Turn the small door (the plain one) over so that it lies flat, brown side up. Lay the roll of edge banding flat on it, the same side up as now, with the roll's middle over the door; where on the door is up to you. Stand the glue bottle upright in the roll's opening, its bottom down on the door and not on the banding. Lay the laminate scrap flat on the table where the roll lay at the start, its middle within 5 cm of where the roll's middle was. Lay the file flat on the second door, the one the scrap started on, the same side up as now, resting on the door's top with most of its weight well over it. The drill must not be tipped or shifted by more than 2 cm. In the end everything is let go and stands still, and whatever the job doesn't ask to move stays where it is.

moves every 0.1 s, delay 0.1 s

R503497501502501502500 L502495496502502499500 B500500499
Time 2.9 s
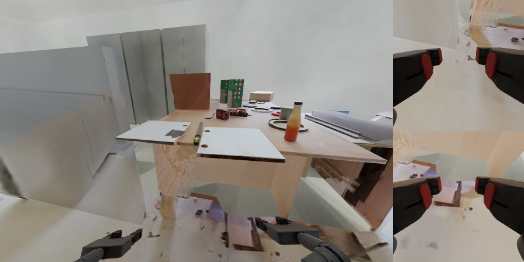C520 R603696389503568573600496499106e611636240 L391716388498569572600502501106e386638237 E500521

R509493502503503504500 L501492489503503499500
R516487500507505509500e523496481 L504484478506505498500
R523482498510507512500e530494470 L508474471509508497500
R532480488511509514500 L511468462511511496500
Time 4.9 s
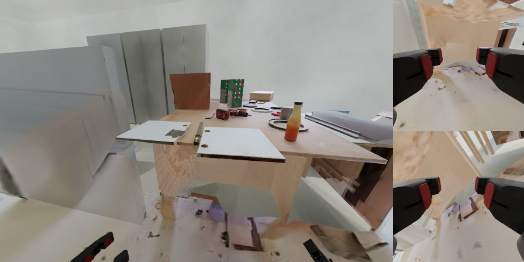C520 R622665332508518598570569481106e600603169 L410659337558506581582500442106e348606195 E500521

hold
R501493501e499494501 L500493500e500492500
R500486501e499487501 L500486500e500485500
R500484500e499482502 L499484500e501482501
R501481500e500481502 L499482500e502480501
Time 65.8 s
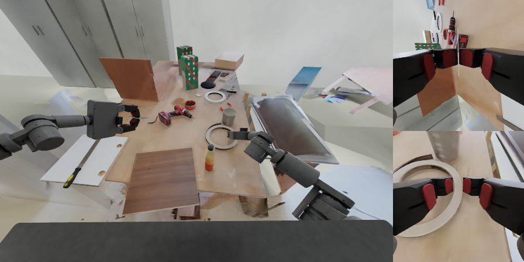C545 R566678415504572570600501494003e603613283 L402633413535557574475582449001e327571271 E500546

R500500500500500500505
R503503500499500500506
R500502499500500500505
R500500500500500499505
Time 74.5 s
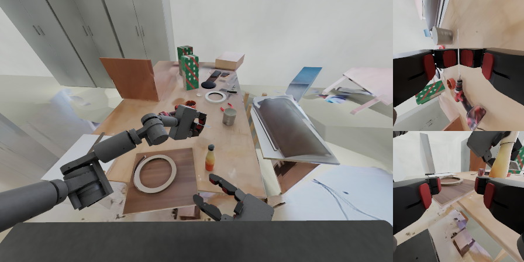C545 R509663312421511560561501580106e651607248 L512651414550562560460578452001e405594301 E500546

R545501530497496495500 L553514496499503501500
R540499540496495492500 L545518493499502501500
R534500539496495492500 L534526490498502501500
R529500537497496493500 L525531487498501501500
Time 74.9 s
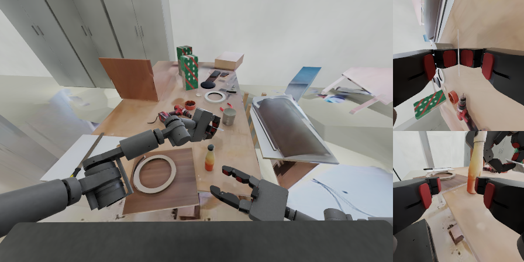C545 R526661328419520555556500583106e662591254 L531660411551564557457577452001e422588300 E500546

R519499527498497495500 L517529490498500501500
R512499517499498497500 L509527491500501500500
R507501508 L506517496499500502500
R502502503 L503512499
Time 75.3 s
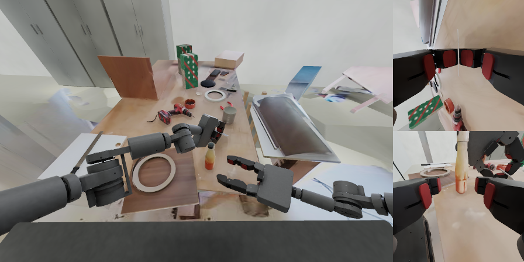C545 R535661339418526550552500585106e670584260 L538670410551566556456575451001e430587303 E500546

R501502501 L503513500
R501502501 L503510500
R501502501 L501507500
Re506516485 L500503501499500501514
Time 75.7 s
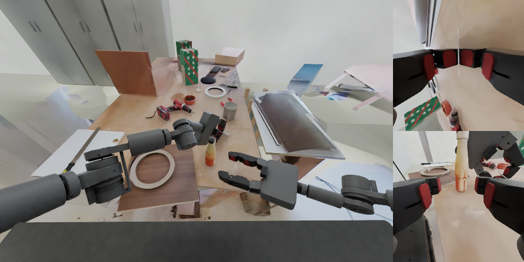C544 R534650340418526551553500585106e671576258 L539661411551566556455575451001e429581306 E500546

R500497500e505510486 L500500501499500501509
R500495498 L500496500499499501524
R501497499 L500495499500500500523
R501496499 L499492499500500500530
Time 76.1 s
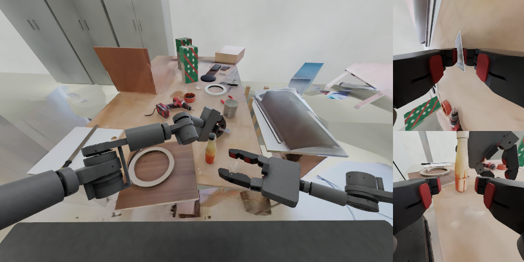C544 R533646342418526551552500585106e671575258 L537655413550567555455575451021e427579309 E500546

R500496499 L497490498500500500532
R500496499 L496488497500500500533e496510499
L495487497500500500535e498513497
L496481498500499500524
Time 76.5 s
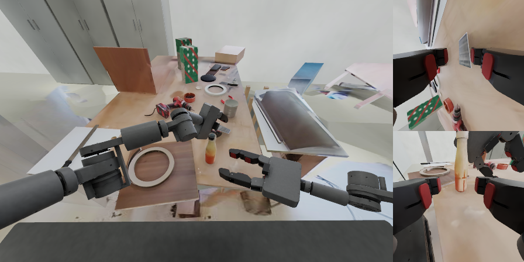C544 R533645342418526551552500585106e671575257 L536649412550566555455575451084e425579310 E500546

Re500504495 L499474498500499500521
Re500504495 L500463501500500501510
R499502499 L502456503500500500510e505472505
R500500501 L504457504e504467505
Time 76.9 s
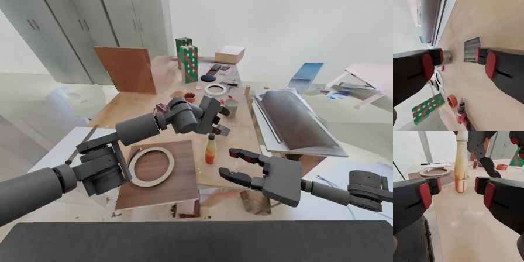C544 R533645342418526551552500585106e671575256 L536635412549567556455575451106e425573311 E500546

L503461504
L502472503
L502482502
L501492501
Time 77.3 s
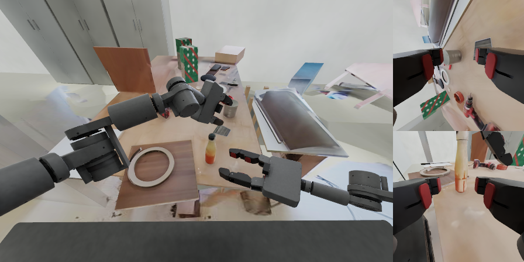C544 R533644342418526551552500585106e671575256 L537622413550566556456575451106e426562312 E500546

L500498500
hold
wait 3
R498501503 L493500501
R495501506 L486499501
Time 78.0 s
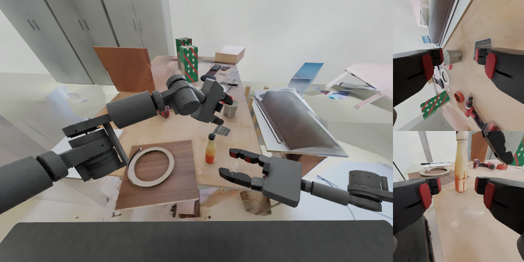C544 R533645342418526551552500585106e671576257 L537621413550566556456575451106e424562313 E500546

R489500512 L470500502500498500500
R484500516 L458500502501497500500e466531507
R478500519 L446500504501496500500e460539504
R473500522 L438502505501496499500
